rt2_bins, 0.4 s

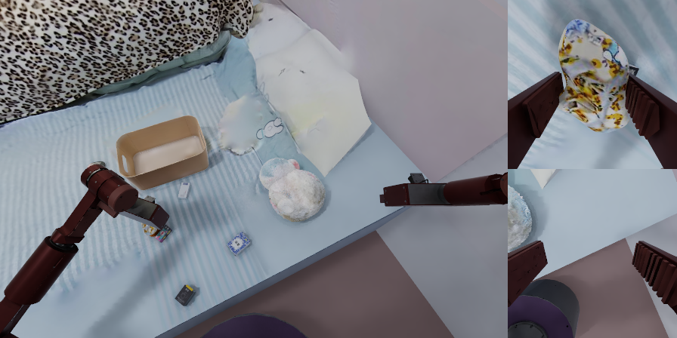R 544 -379 200, 34 0 -94, 0 -100 1, 76. L 526 319 57, 0 -1 -100, -34 -94 1, 49. Base. Head 0 60. Camera 295 -1 784, 50 0 -87, 0 -100 0

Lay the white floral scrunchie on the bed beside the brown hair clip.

0 128 128 128 128 128 128 43 145 208 128 129 129 132 137 128 128 128 128 128
